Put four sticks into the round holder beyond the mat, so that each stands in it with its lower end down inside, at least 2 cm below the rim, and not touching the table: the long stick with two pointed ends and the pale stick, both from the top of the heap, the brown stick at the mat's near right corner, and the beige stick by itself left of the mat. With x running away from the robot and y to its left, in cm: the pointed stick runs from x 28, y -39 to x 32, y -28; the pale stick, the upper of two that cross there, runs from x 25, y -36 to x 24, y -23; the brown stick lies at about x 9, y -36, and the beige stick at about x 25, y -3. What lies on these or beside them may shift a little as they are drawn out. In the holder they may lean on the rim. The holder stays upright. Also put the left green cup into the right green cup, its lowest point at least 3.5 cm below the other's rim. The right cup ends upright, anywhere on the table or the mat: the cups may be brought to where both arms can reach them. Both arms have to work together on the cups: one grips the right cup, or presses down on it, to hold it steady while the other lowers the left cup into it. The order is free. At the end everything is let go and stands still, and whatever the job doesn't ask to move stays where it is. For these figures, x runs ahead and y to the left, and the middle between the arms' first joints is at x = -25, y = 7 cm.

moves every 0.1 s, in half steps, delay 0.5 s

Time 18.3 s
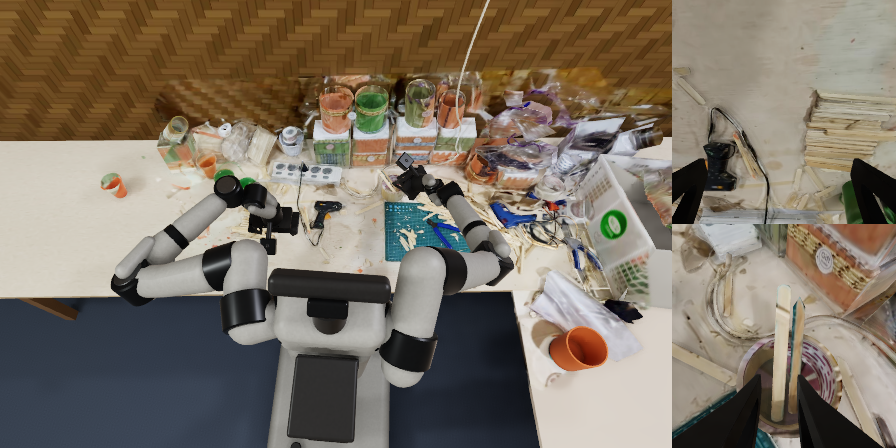C562 R550780443446569548561492579023e584707339 L456760384501600501400501505089e392705327

R600528494484490453500
R592532495487490459500
R574536494490494471500
R550536498493496483500
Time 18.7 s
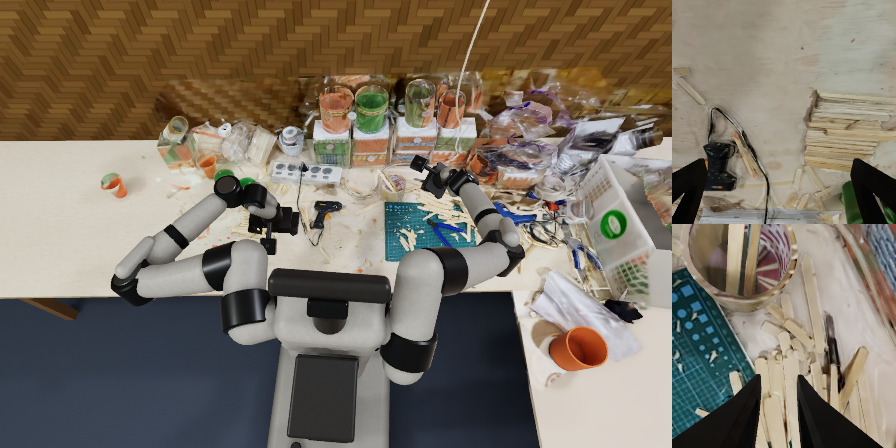C562 R575782438474590535549481585023e585698341 L456760384501600501400501505089e392705327

R526528504497498492500
R512528499
R500520498
R500510496
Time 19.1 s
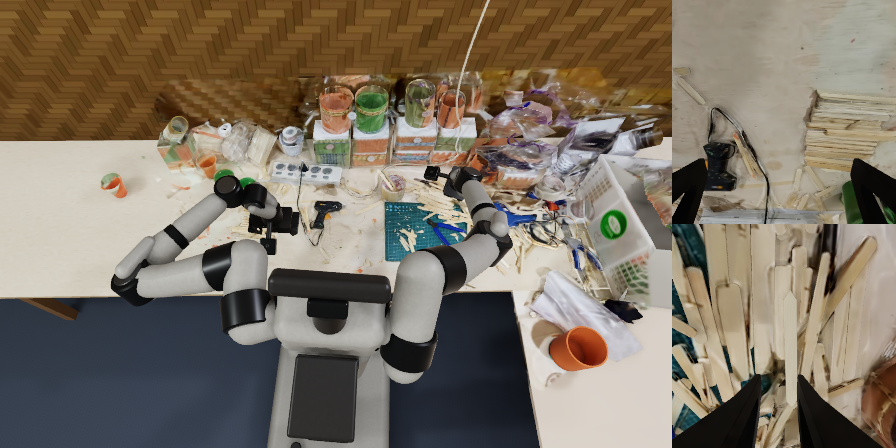C562 R597789436504597523536477590023e580698347 L456760384501600501400501505089e392705327

hold
hold
hold
R502514502
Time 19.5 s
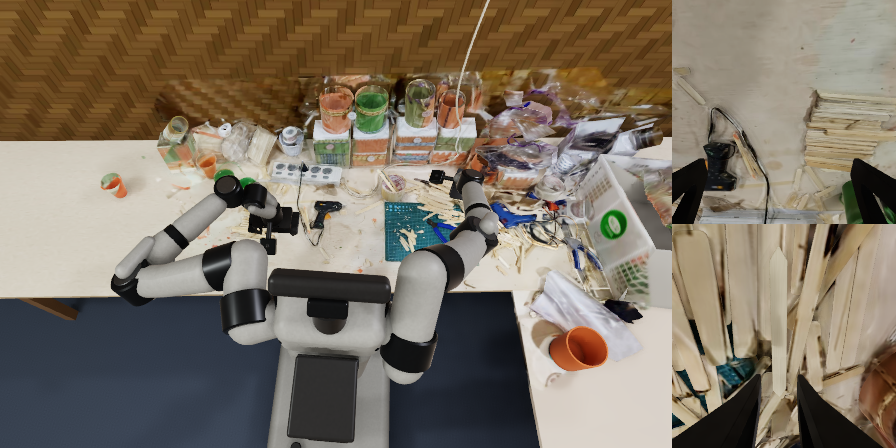C562 R603793437509597522534477591023e575701351 L456760384501600501400501505089e392705327

R504524504
R498526498
R490526497
R496518502500500500500
R502518500
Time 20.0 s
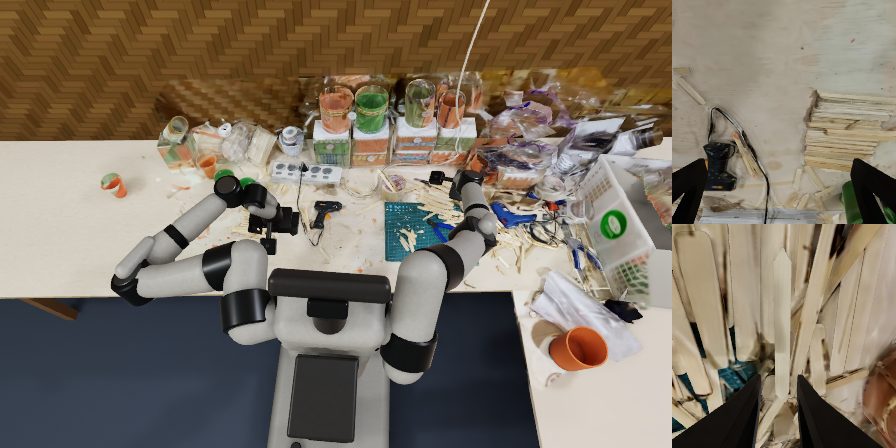C562 R603794437509597522534476591023e574702351 L456760384501600501400501505089e392705327

R498518498
R496518498
R492510503
R492508503
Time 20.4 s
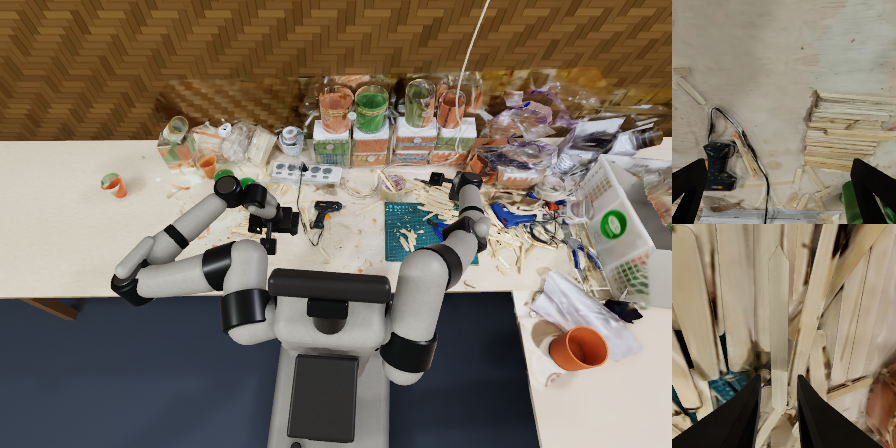C562 R604797438510597522534476591023e571706353 L456760384501600501400501505089e392705327

R496508502
R496512502
R494512498500500500495
R492510497500500500495
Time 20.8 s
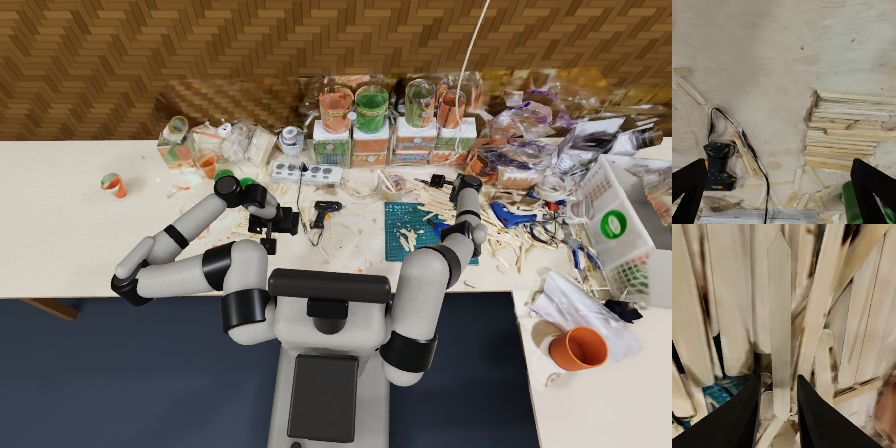C562 R605800438510597521535476591023e570709353 L456760384501600501400501505089e392705327

R494504500500500500492
R500504500500502500493
R498506498500500500494
R500504496500500500495
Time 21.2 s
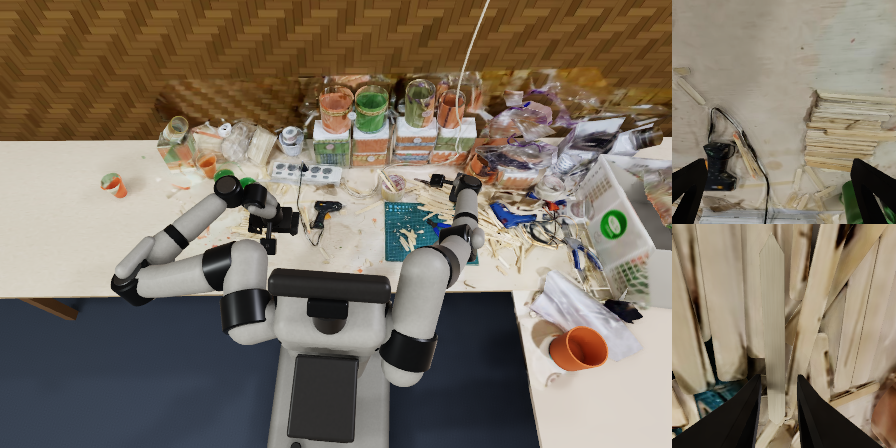C562 R605801438510597522534476591022e570712352 L456760384501600501400501505089e392705327

R500502500500500500495
R502500500500502500495
R498504498500500500495
R500500498500500500506
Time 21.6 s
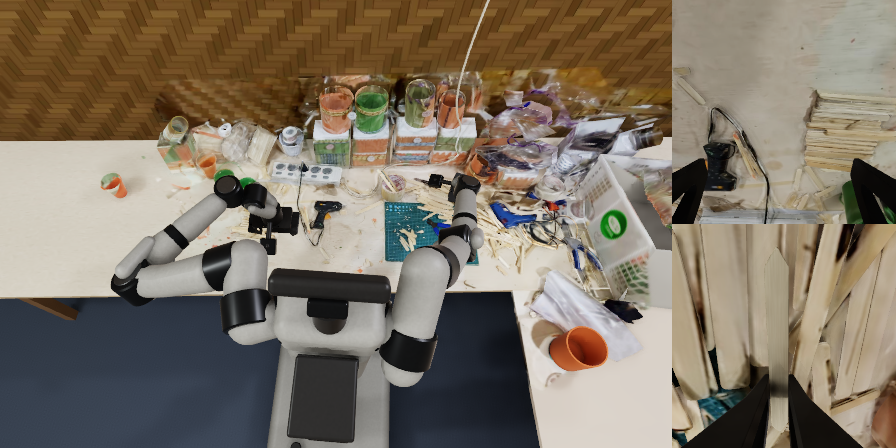C562 R604801439510597522534476591011e569712352 L456760384501600501400501505089e392705327

hold
hold
hold
hold
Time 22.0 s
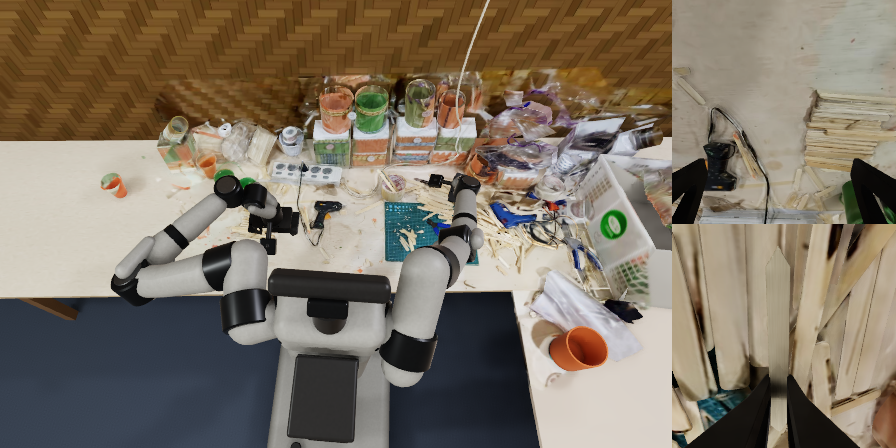C562 R604801439509597522534476591010e569712352 L456760384501600501400501505089e392705327

R500492498
R496482498502500504500
R484452503507504516500
R477424508512506523500
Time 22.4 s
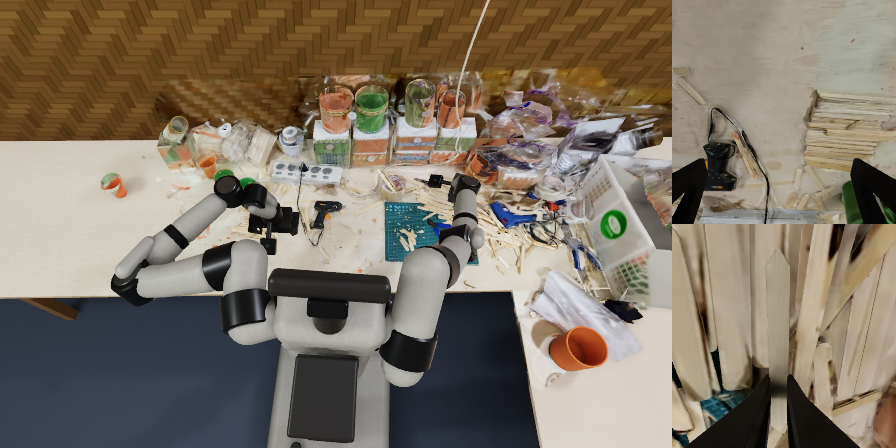C562 R603801438509597522534476591010e570712352 L456760384501600501400501505089e392705327

R463402519517510535500
R444390532523512544500
R418412528522510549500
R399436522520510549500
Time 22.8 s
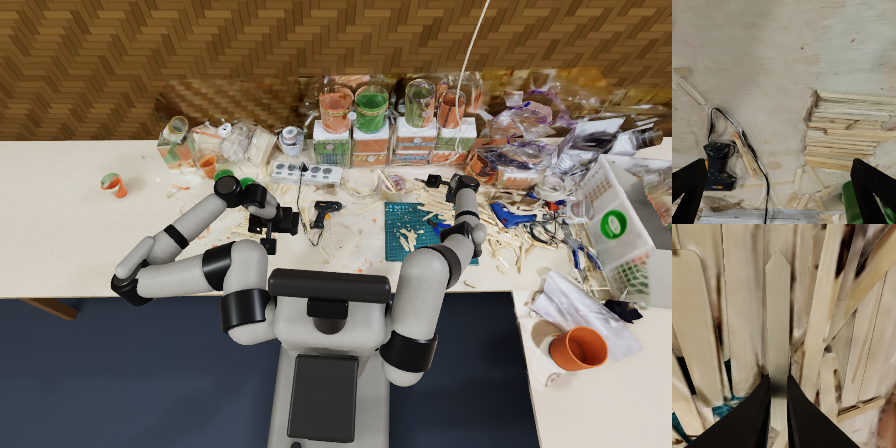C562 R600801437505597522535478591010e572708351 L456760384501600501400501505089e392705327

R387458519518512551500
R377462521518510553500
R381472521518510551500
R380474525520510551500
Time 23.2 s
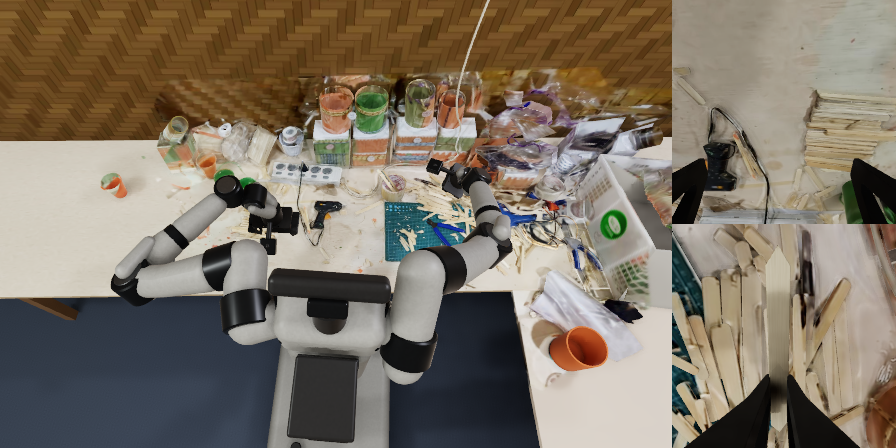C562 R588784441480592533547480586010e582699345 L456760384501600501400501505089e392705327

R401500519517508543500
R413522513513504535500
R446546506507502519500
R480560502505502510500
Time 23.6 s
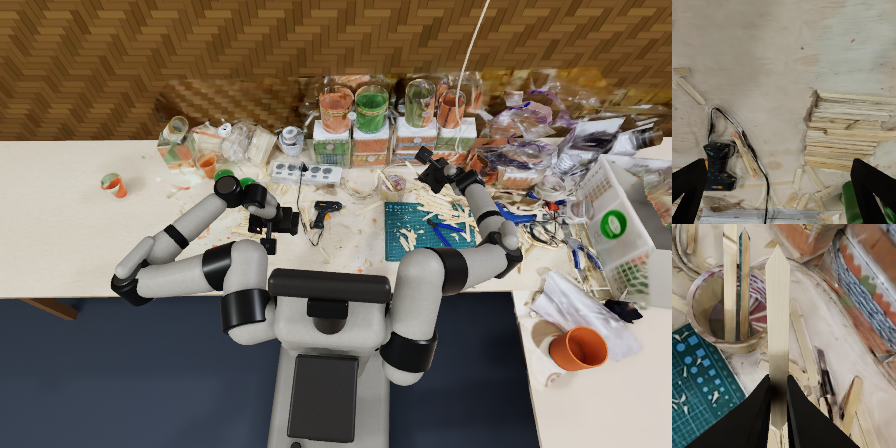C562 R565775444452575546560490580010e586701340 L456760384501600501400501505089e392705327

R496550500
R496536500
R492510503502498500514
R488498503502498500514
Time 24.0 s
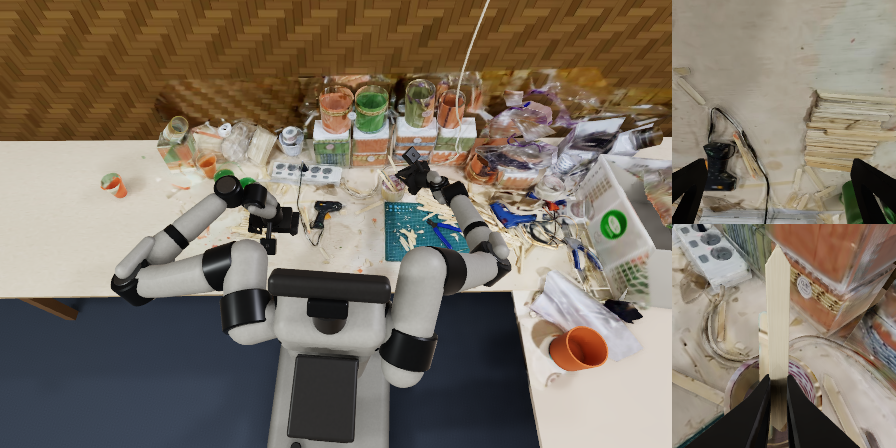C562 R548777447437555555565499576010e583711340 L456760384501600501400501505089e392705327

R494494502502498500510
R494492502
R496494502
R496494504
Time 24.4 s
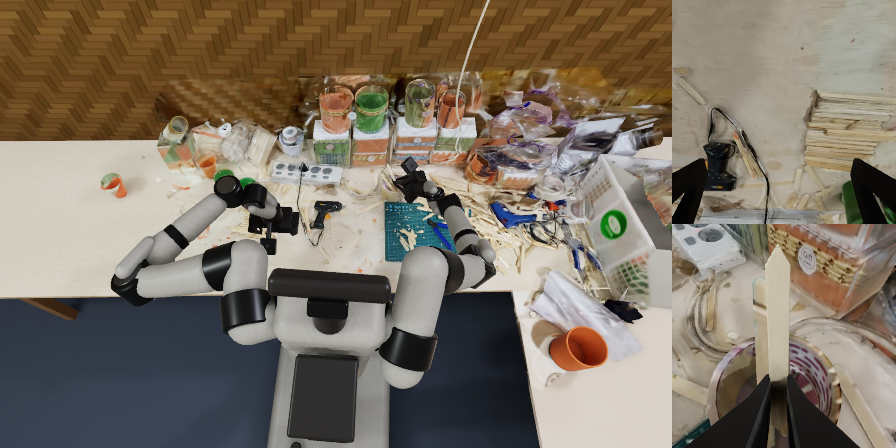C562 R548787447438553557567500574012e578717341 L456760384501600501400501505089e392705327

R496494502
R494496502
R498496502
hold
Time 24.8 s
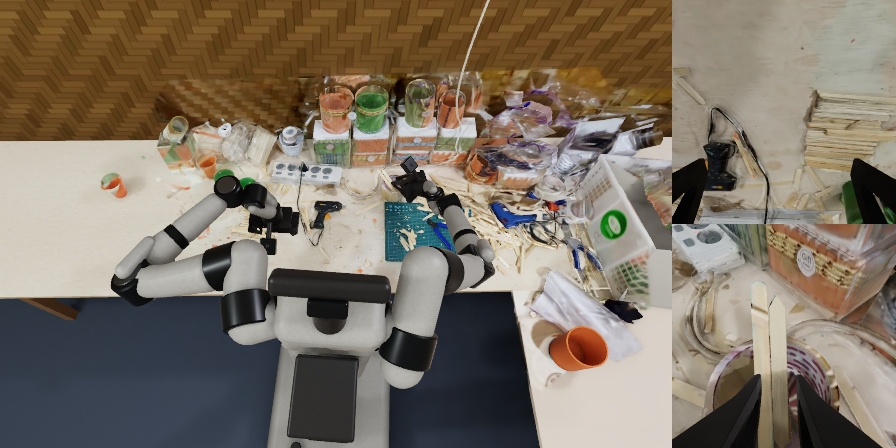C562 R548787448437553557567500574023e578718341 L456760384501600501400501505089e392705327

hold
R504492496500494494500
R507486491499488488500
R515472483498476478506
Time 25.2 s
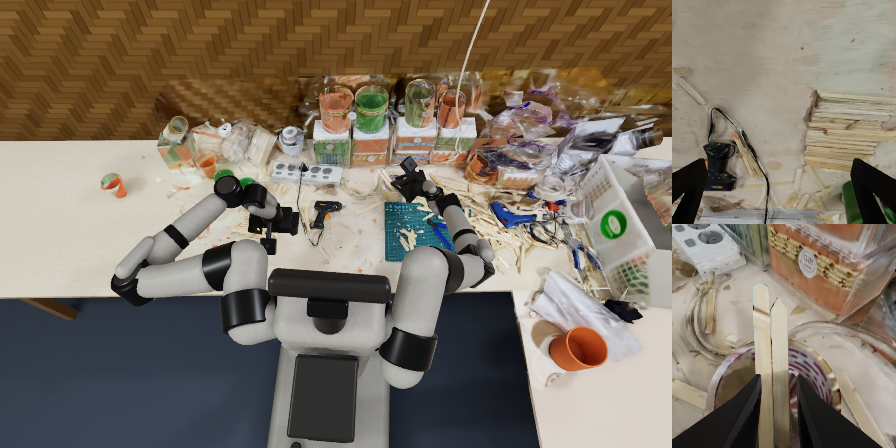C562 R548786448437553557567500574023e578717341 L456760384501600501400501505089e392705327

R531460480498470470506
R528458474495464462507
R520462470495460458500
R497474466495458458500
R483484465495460458500
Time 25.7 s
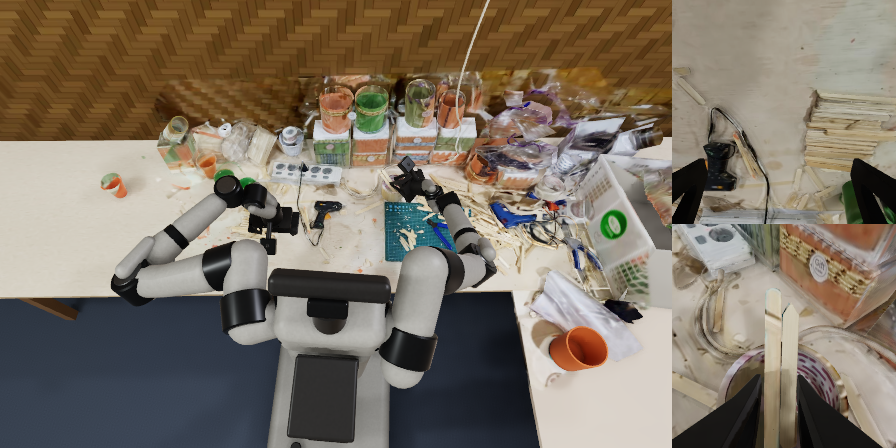C562 R546785446436556553562496579024e579715341 L456760384501600501400501505089e392705327

R465496465495458460500
R457502465495458460500
R452510472495460458500
R444512478497458460500
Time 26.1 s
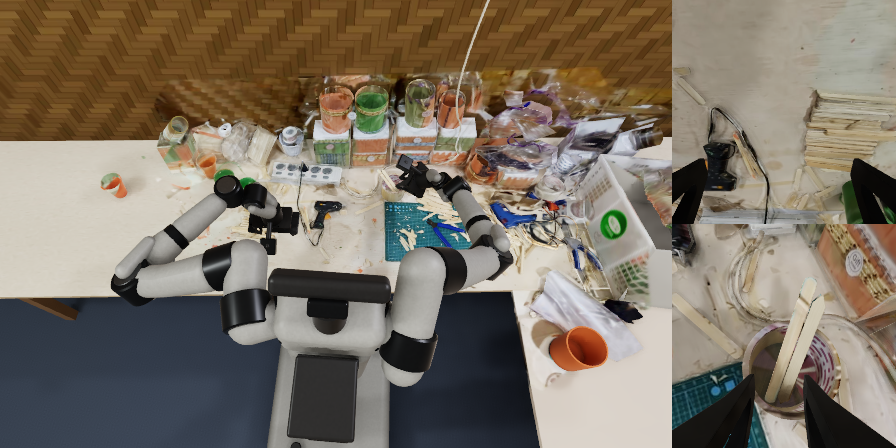C562 R550779440442574534536485592031e583705342 L456760384501600501400501505089e392705327

R443518490497456460500
R448526498495458460500
R450536502495464462500
R452540502495466466500
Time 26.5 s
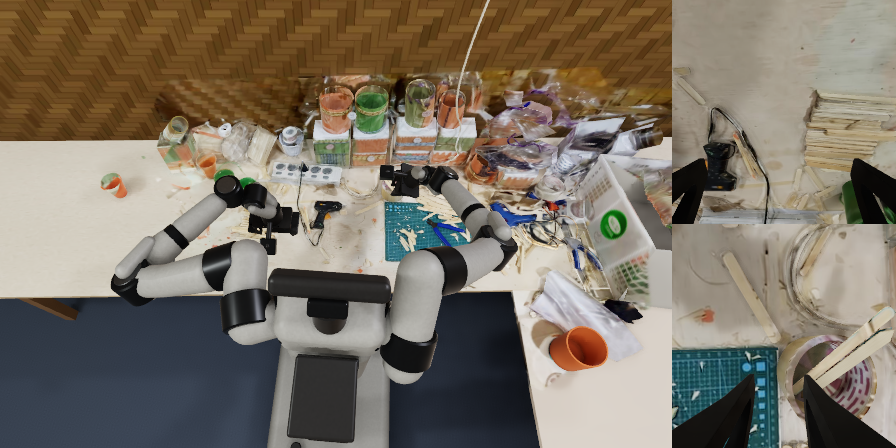C562 R544780432459590516503483599031e582698344 L456760384501600501400501505089e392705327

R456542497496474476500
R461540493497482486500
R475534490498492494500
R489530485
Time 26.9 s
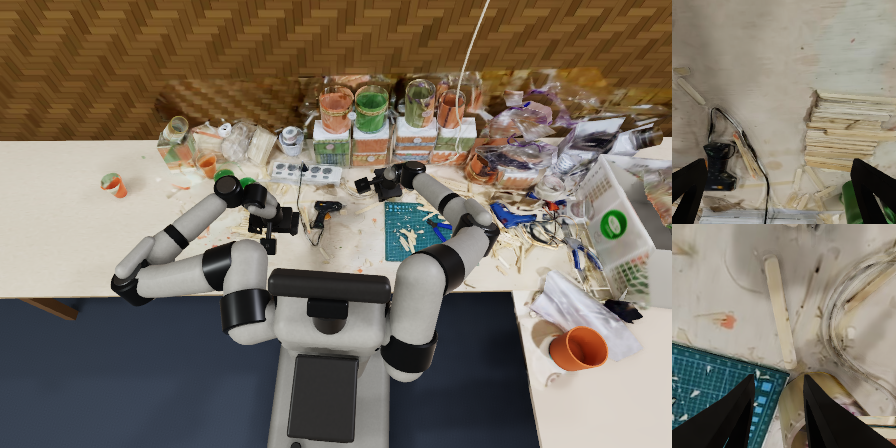C562 R533785430483598505470490595031e573697351 L456760384501600501400501505089e392705327

R501520490
R504510496
R506504498
R504502498
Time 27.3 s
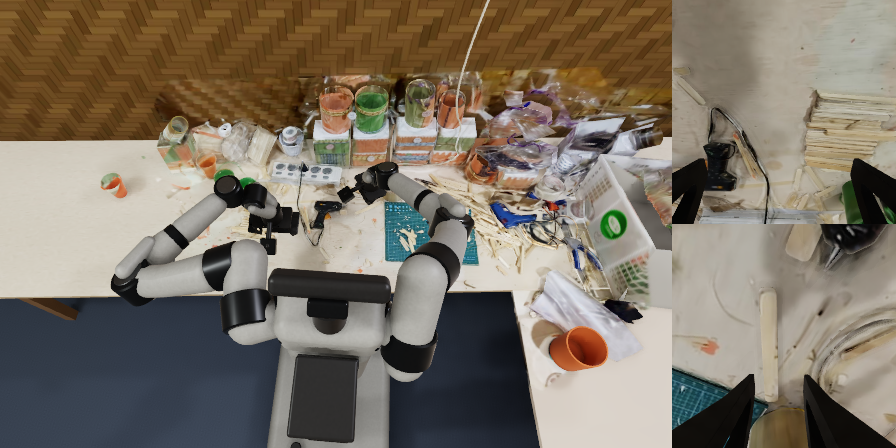C562 R524792430497600503454496589031e563700357 L456760384501600501400501505089e392705327

R504504498
R504504498
hold
hold
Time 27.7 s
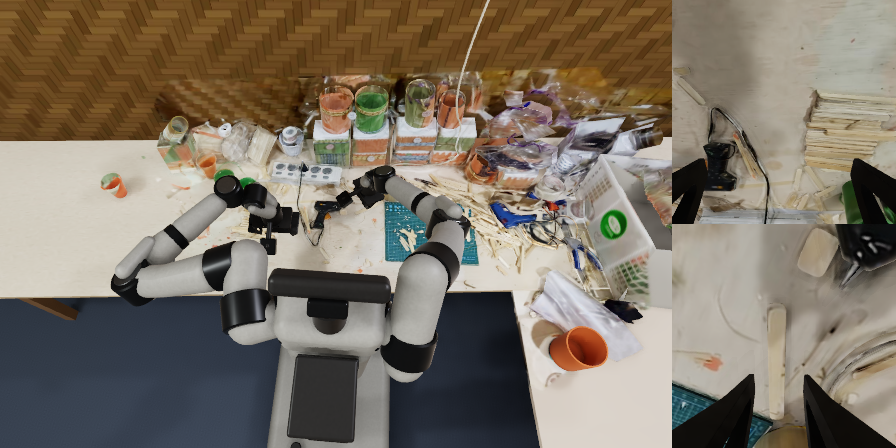C562 R524795429498600502453498589031e561701357 L456760384501600501400501505089e392705327

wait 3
R500512500
R502520498
R502518500
R496512502502502500500
R494510504
R496510504
R500510504
R500510504
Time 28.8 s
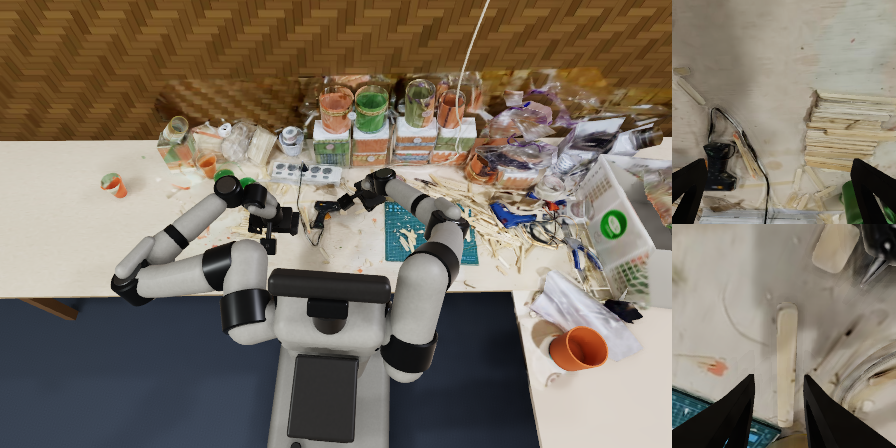C562 R526798427500600500454500589031e561703357 L456760384501600501400501505089e392705327

R498508506
R494506506
R496508504
R496508502500500502495
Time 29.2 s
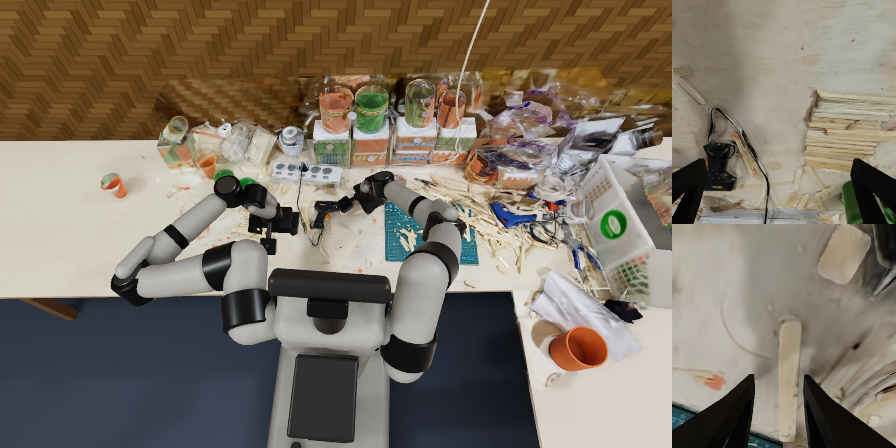C562 R525801427500600500454500589031e560704357 L456760384501600501400501505089e392705327

R500500500500500500495
R500500500500500500492
R496498500500500502492
R496498504500500502492
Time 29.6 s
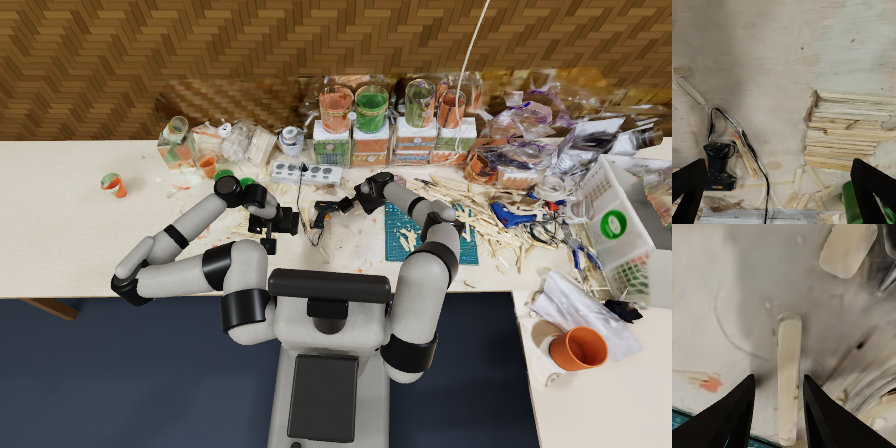C562 R526802427501600500455500589031e559705357 L456760384501600501400501505089e392705327

R500498502500500500492
R502500502500502500493
R502498502500502500495
R502498502500500500495
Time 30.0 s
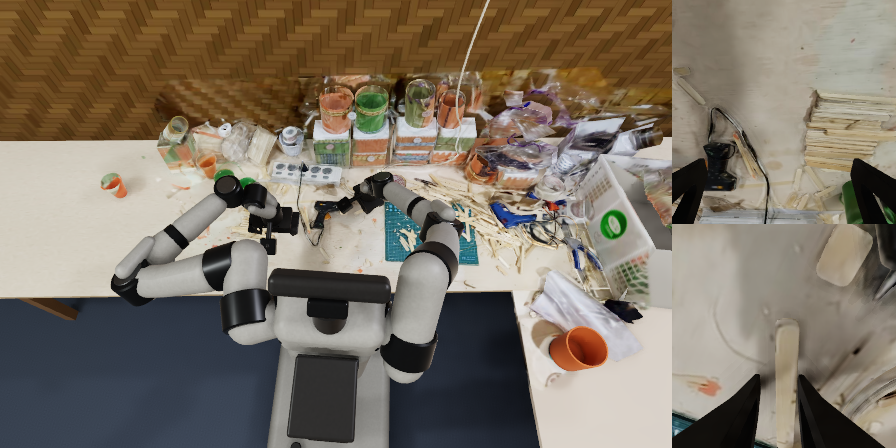C562 R525802427500600500454500589022e559705357 L456760384501600501400501505089e392705327

R500500502500500500495
R498492500502502500495
R498488498500502502506
R490468503501510512500
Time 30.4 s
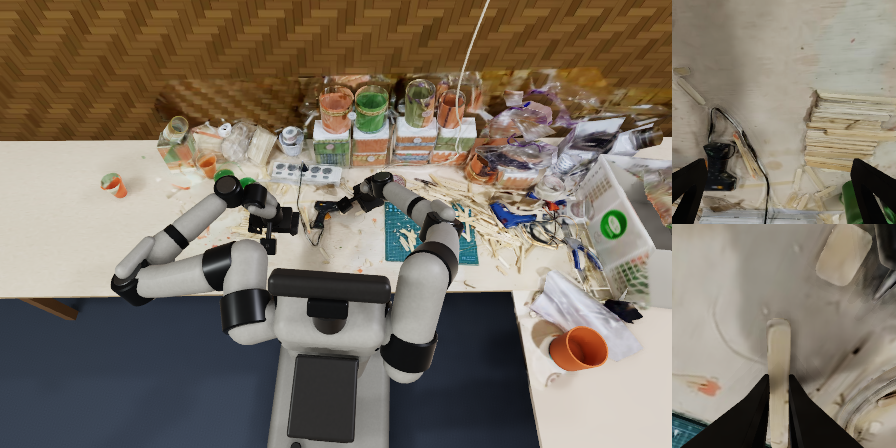C562 R525802427500600500454500589012e559705357 L456760384501600501400501505089e392705327

R492458505503520518500
R501446516506532528500
R506440524507538536500
R514438525507544540500
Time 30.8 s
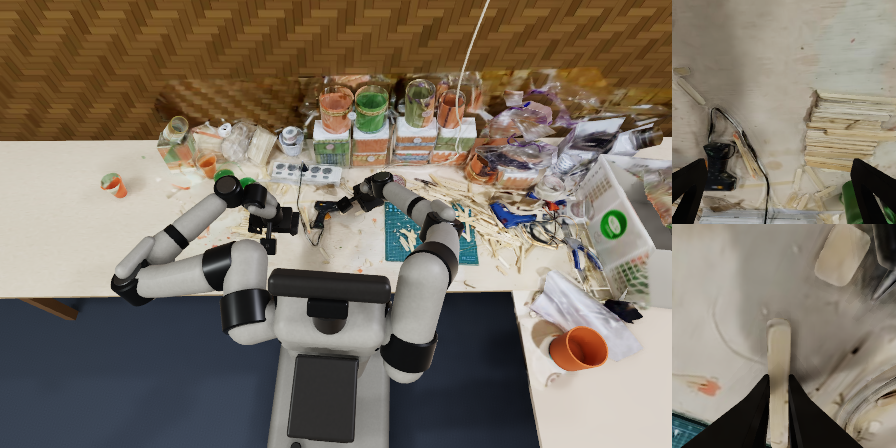C562 R524801427500600500454500589012e560704357 L456760384501600501400501505089e392705327

R514442521507544540500
R511448515505544542500
R509448517505544542500
R516448521505544540500
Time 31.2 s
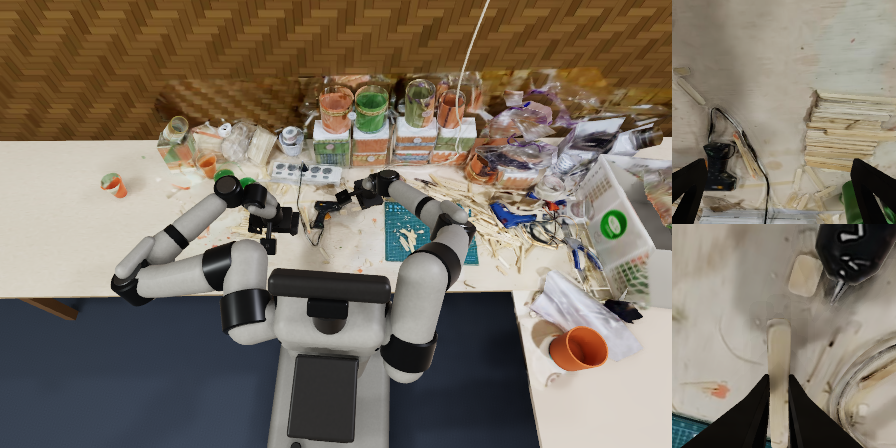C562 R521794428484599502469493595012e566703354 L456760384501600501400501505089e392705327

R520450523505544540500
R539460533505544542500
R555470540505544542500
R570480545505542540500
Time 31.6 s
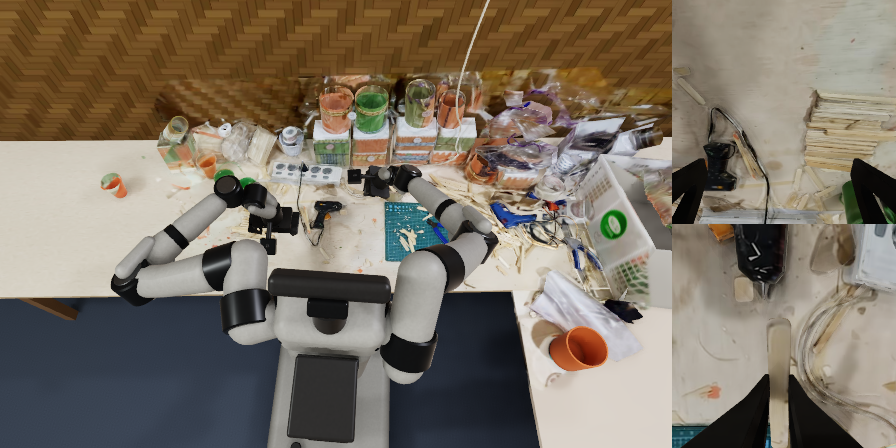C562 R523781433458589516503484599012e576702348 L456760384501600501400501505089e392705327

R576486548505542540500
R565506541502534532500
R548526528502526526500
R521550512501514516500
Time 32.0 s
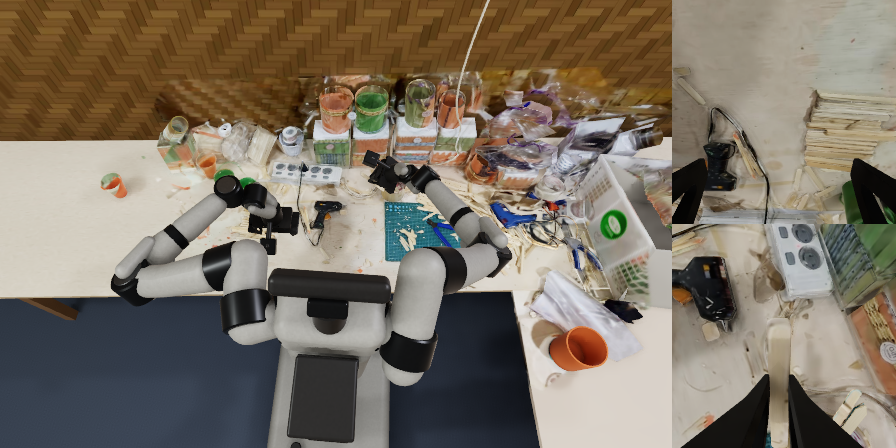C562 R527770439441573535538487592012e583705342 L456760384501600501400501505089e392705327

R502566502501506508500
R496558498
R496540500
R494514502502498502514
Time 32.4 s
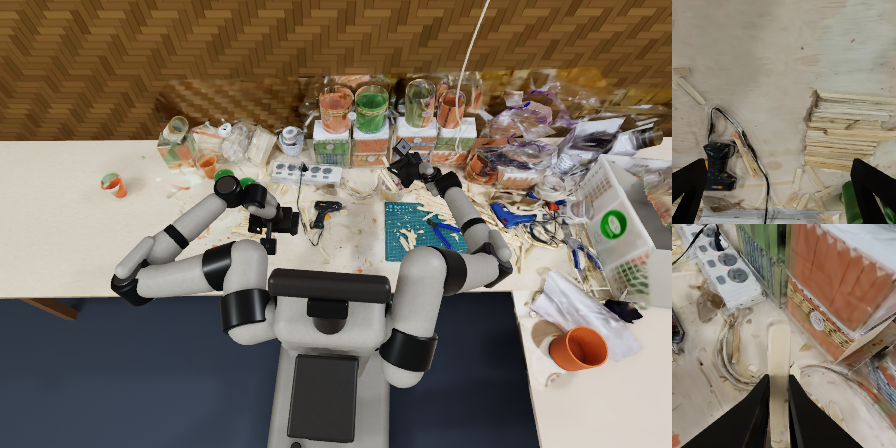C562 R543768449437557553563496578012e584711339 L456760384501600501400501505089e392705327

R494498502502498502512
R496492504502498502508
R498494502
R498494502
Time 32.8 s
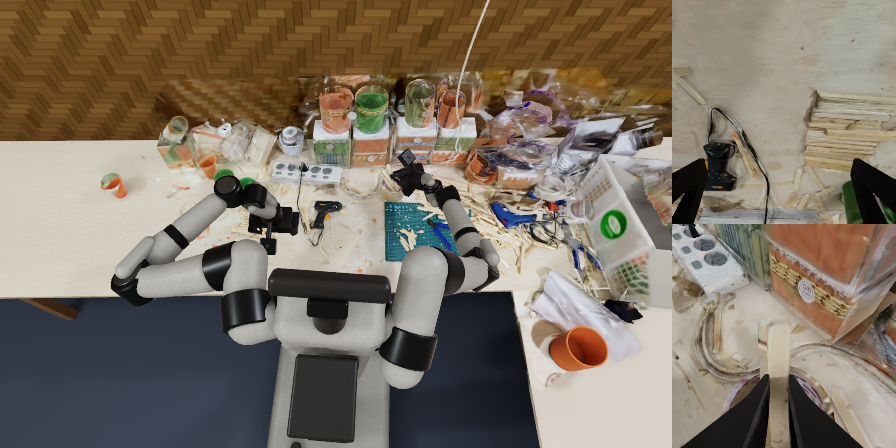C562 R545780449438554557567500574012e580718339 L456760384501600501400501505089e392705327

R498496500
R498496502
hold
hold
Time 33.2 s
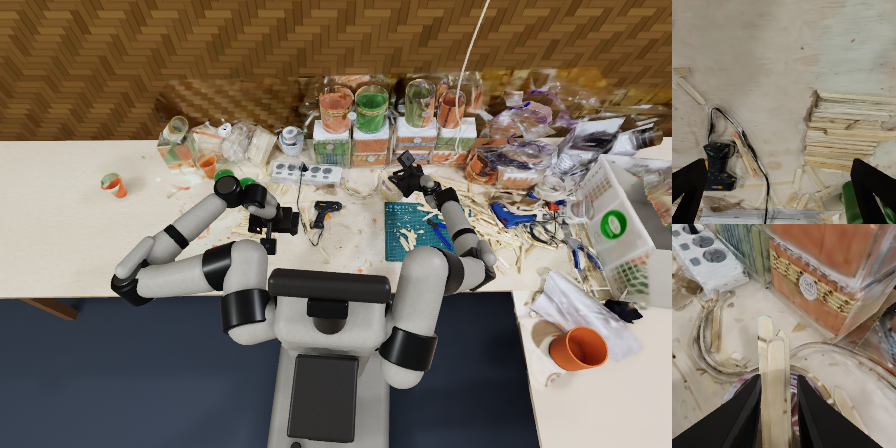C562 R545781449437553557567500574023e579719340 L456760384501600501400501505089e392705327

hold
hold
R513492487500494502500 L489502517502494500500
R526484474500488504500 L480506532504488500500
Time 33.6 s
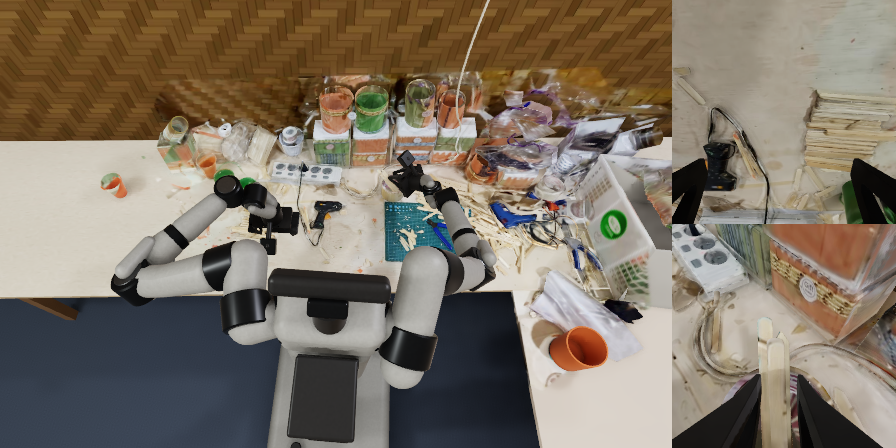C562 R545781450437553557567500574023e579719340 L456760384501600501400501505089e392705327

R538478451502480506500 L461510563508476499500e499482508
R537472435503474510500 L450514584510466499500e501482512
R500480420501468512515 L436512603514460501500
R468488416501466514515 L434512611514458501500
R425494415503464516523 L438516613514458497500
R395506412501462516516 L438514615516458497500e524522532
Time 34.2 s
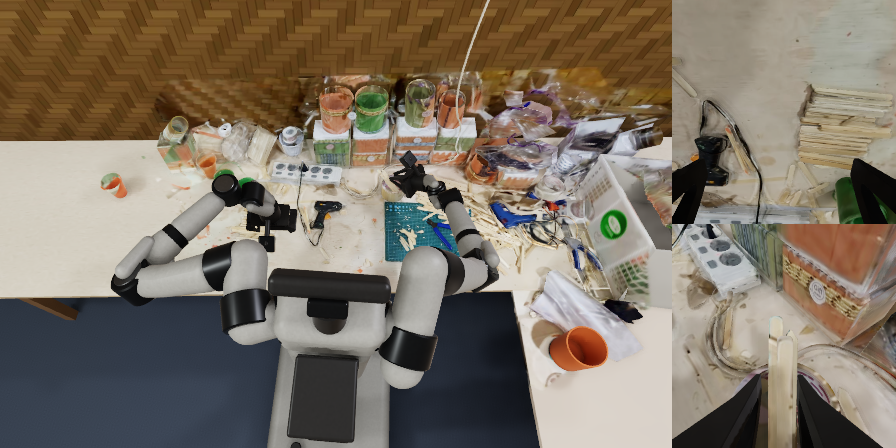C562 R546779446432551553561500579023e581718338 L453761388501600503400501500089e393705328

R385508410499462516524 L444516609516462497500e527518538
R389504416501462516516 L448518602512468499500
R390502420503462516523 L464528581508478497500
R385504416503462516515 L477534566506488498500
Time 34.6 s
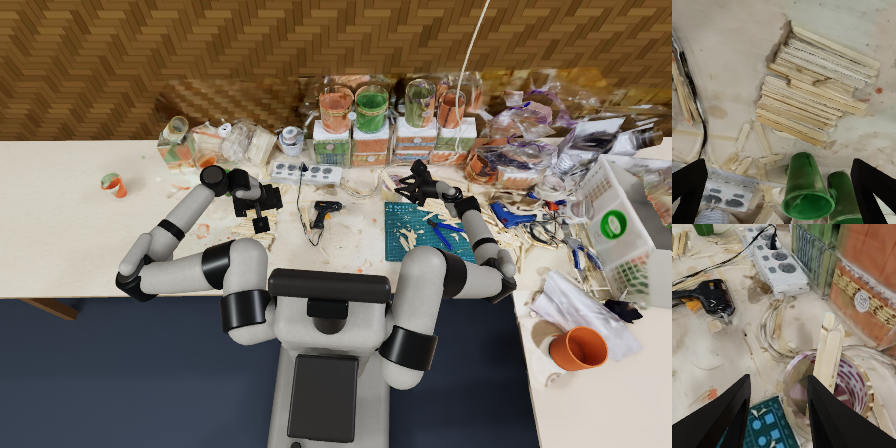C562 R546773432418543538542501591040e587716331 L440766407498600510404501473089e394706331

R383510415501462516517 L491528543
R385516416501460516509 L496522528
R394524426501464516507 L503508516
R405530431501468514500 L507500508
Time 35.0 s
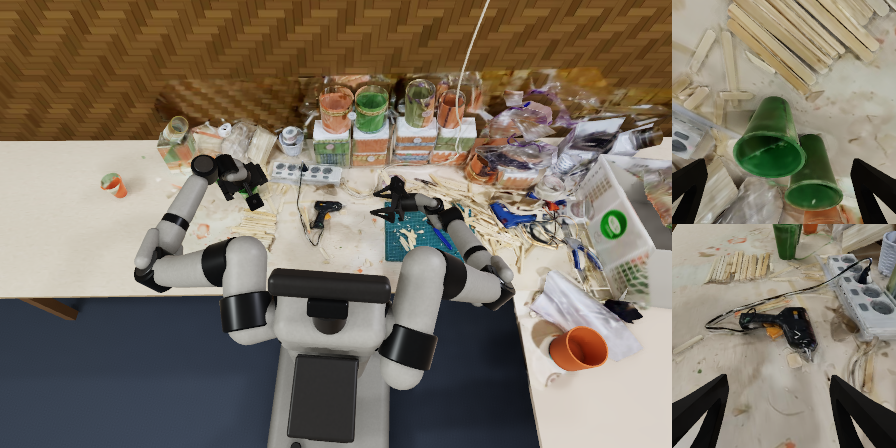C562 R524774416407533514516503599069e586720329 L426770428494598518415504448089e400711337

R430528447501476510500 L506498502
R447518462501482508500 L506500502
R473508484500492504500 L504500502
R490502495 L504500502
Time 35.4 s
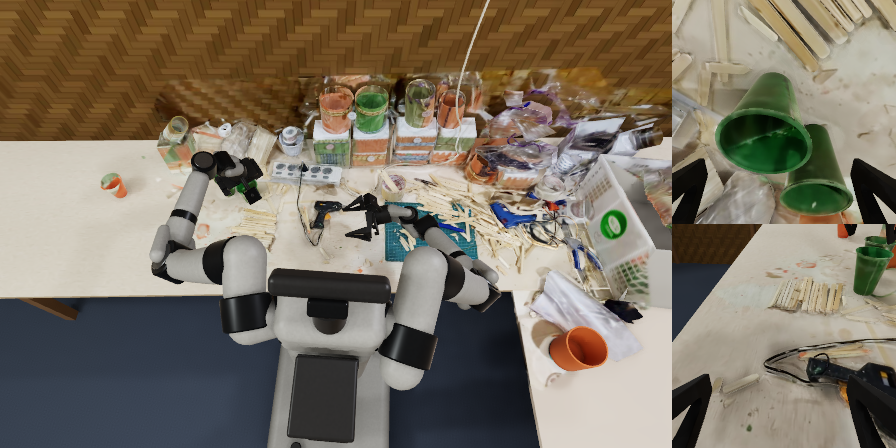C562 R502776399404524489488501599088e580726330 L422776435494598519417506445089e405714343

R500502496 L504500502
R500504496
R500502496
hold
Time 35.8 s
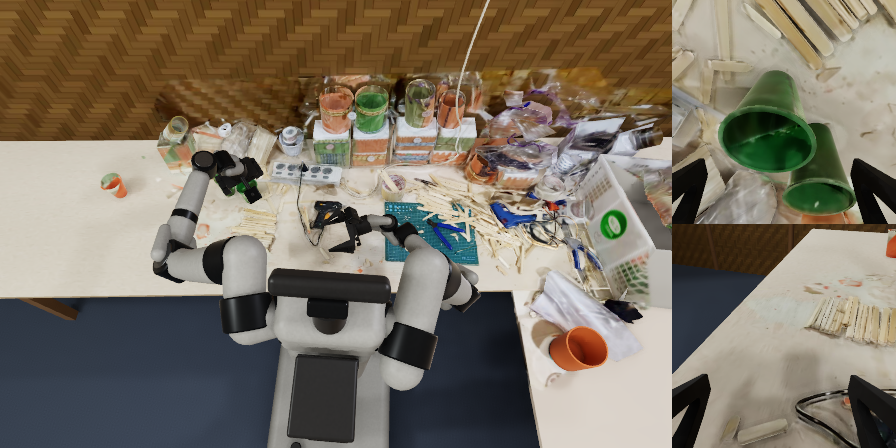C562 R489780390405518474473499596090e572733331 L423776436494598519417506445089e406714343

hold
hold
hold
hold
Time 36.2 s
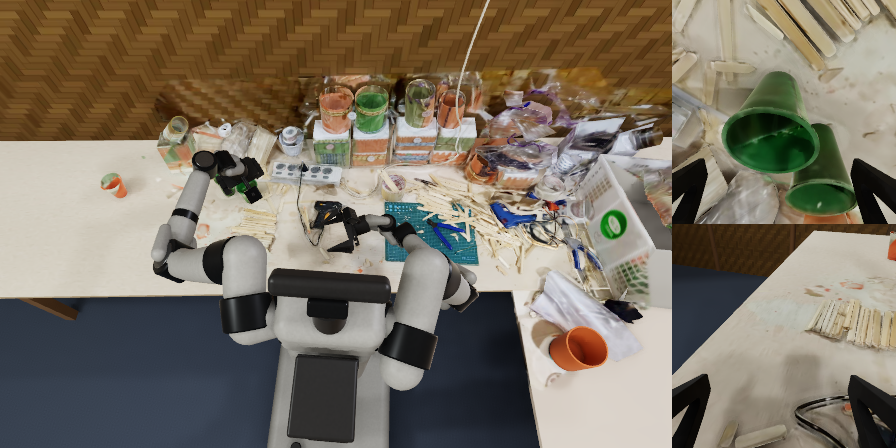C562 R489780390405517473473498596090e571733332 L423776436495598520417506445089e406714343

hold
hold
hold
L502506504
